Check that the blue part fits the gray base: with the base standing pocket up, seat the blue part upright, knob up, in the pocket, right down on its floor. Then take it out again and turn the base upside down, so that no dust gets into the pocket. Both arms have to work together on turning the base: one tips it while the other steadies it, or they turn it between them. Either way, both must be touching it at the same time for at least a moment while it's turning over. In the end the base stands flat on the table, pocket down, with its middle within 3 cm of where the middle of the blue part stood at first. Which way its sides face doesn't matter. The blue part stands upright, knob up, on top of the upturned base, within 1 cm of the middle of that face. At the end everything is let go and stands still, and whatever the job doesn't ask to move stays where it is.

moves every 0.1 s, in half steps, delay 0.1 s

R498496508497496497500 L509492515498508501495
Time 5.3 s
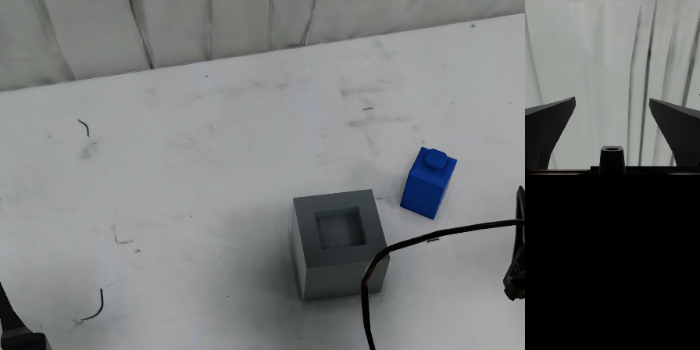C555 R566631341482506598402498482084 L439632314474510596403499474084

R498494516493492494500 L516482529495514503495
R494492525492484492500 L528474546497528505489
R490482533494478490500 L533474558498536508491
R489484534495476488500 L537498559496542509488
R489490534495474486500 L536518554498544510492
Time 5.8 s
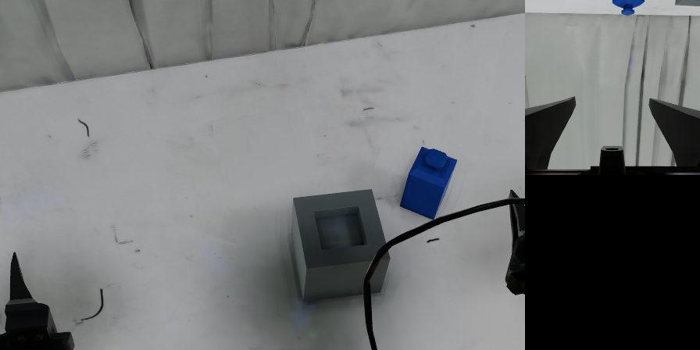C555 R566638345475522594403501474084 L443632323490518598401497490070

R489498534495474486500 L535536550498542510490
R490500533495476486500 L534538546500542510493
R492490525500484490500 L521516530502528509500
R496492526499484489500 L521518530501530511494
R496500532495480488500 L523536539496534509494
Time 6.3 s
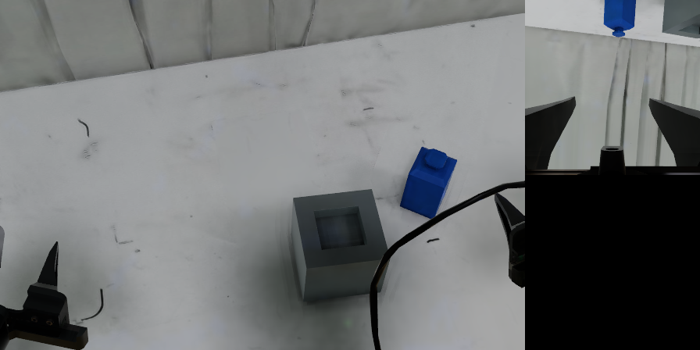C555 R565643350463535586409506459084 L449642333517524595402493519057

R496506534491476487500 L529546540494540509491
R494510532489476485500 L529540540496542509494
R494508532487476484500 L530536538494544509491
R494508532487476486500 L530534536490544508494
R496508532487476486500 L531536532488544507491
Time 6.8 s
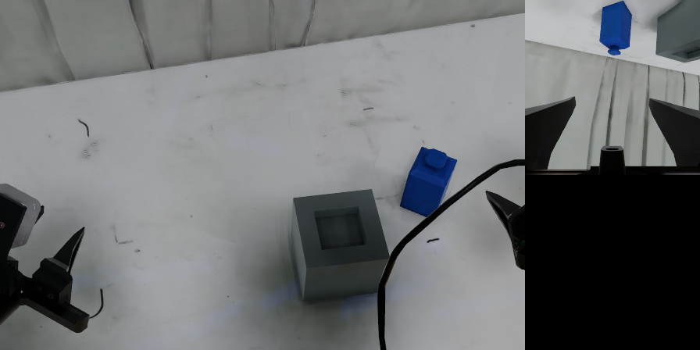C555 R564649356454549574418509443084 L454651344543532585413490548043

R497510530487476486500 L534540529486544507494
R495510530487476486500 L536540528486544507491
R495510530487474486500 L536540528486544505493
R495512530485474486500 L534540527486544505490
R495514530484476488500 L536540528484544504493
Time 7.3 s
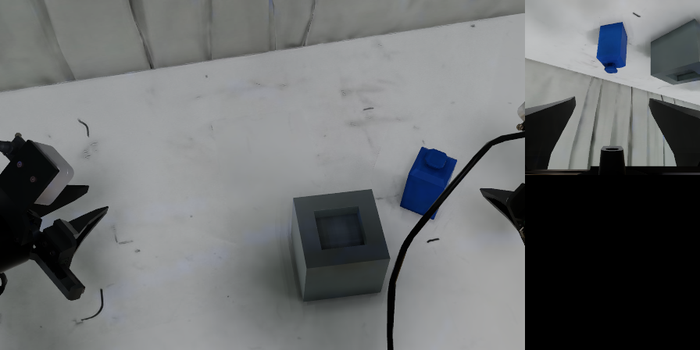C555 R563654362449565557431508428084 L460658354564542564433490574029

R492516531484476488500 L536542528484544504490
R494518532483476485500 L539542526485544502493
R494520532485478486500 L539544526485542502489
R493522527486480488500 L540540522485538500492
R495516521490486491500 L533532510488528499495
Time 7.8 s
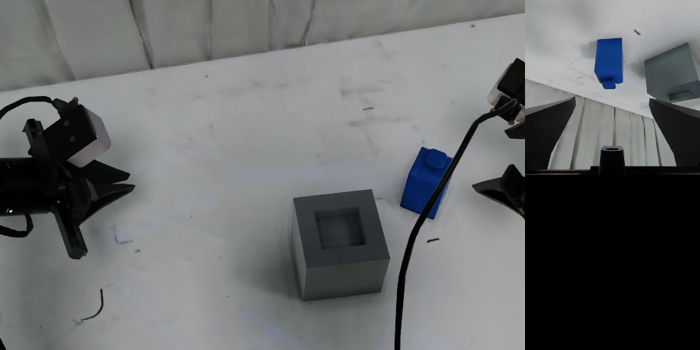C555 R562660368448577537446503416084 L466667365578551537460495592013

R493512519493490494500 L531528501490520500489
R491510518495492497500 L529526501490516498490
R492508516497494497500 L528526503492514498500
R494504515499496498500 L523524498492510498500
R494502515498496500500 L519520497492508498500
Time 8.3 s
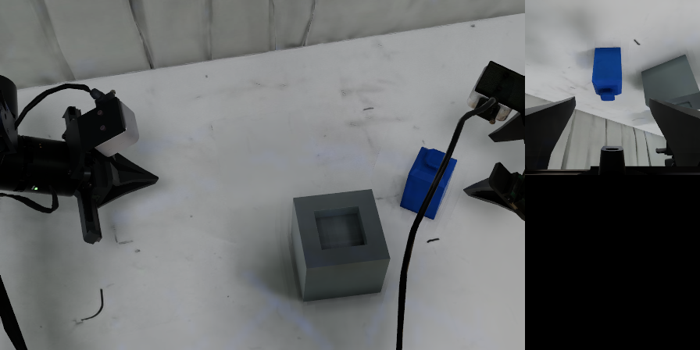C555 R560664370449582528452501412084 L472671368581554524473498596000

R496502516 L517518498494508499500
R494502515498496500500 L517518498494508499500
R494502515 L517518496492506498500
R494502515500496498500 L517518496492506498500
R497500514 L514516495492506498500
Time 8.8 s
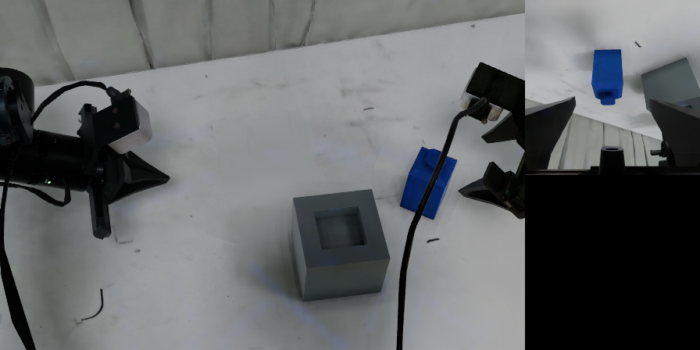C555 R559666371450583525454499411084 L474673370582554519478499597000

R497496512 L508512492494504499500
R499494512 L507510489494502499500
R499494512 L507510489
R499494512 L506508491
R499494512 L506508491
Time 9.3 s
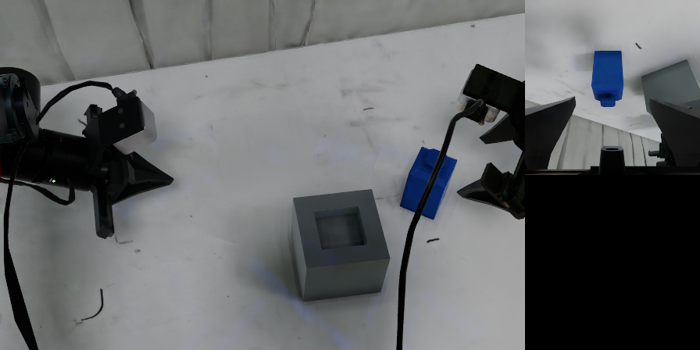C555 R559667371450583525455500411084 L475674370582555518479500598000

R498494508 L506506493
R499496504 L503506495
L503502497
hold
hold
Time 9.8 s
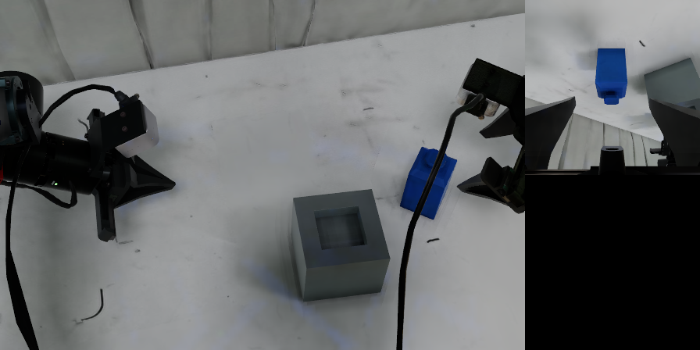C555 R559666373450583525455500411084 L476675369582555516480501598000

hold
hold
hold
R491514504
R484528508
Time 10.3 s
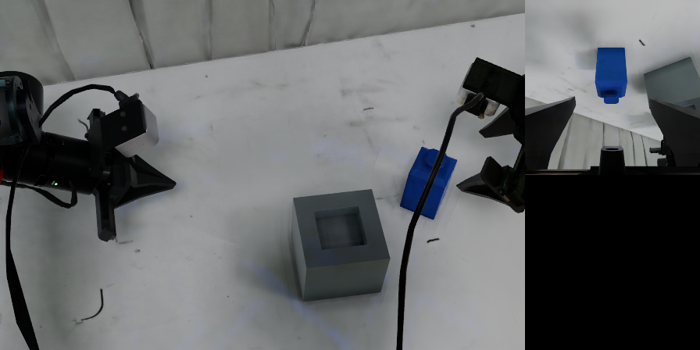C555 R559666373450583525455500411084 L476675369582555516480501598000

R476544515
R474548514
R478544515
R489526512
R491522510500504498488
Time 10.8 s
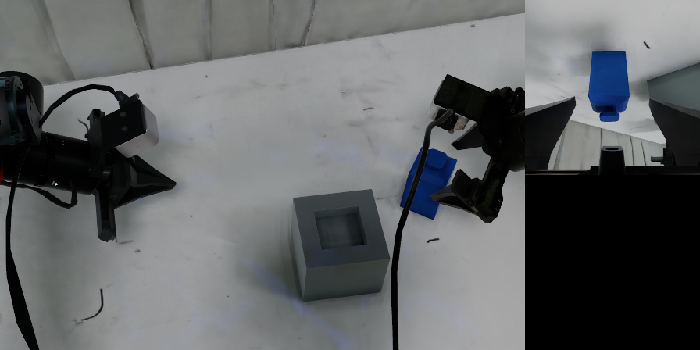C555 R553675375449582524456499410084 L476675369582555516480501598000

R492524508500504498488
R490526508500504498494
R494520507
R494518507
R495518505
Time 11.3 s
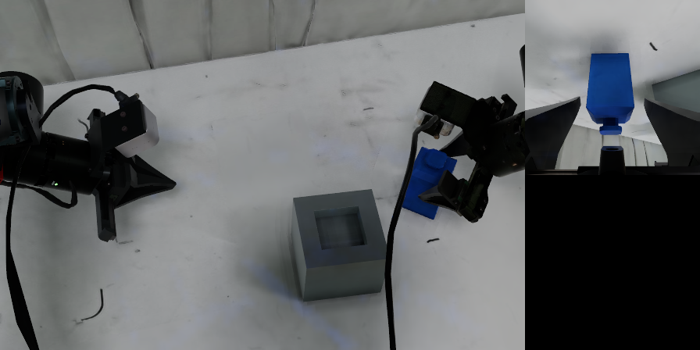C555 R551680377449582525455499411073 L476675369582555516480501598000

R495516505
R497516505
R497514505
R501508504
R503504505
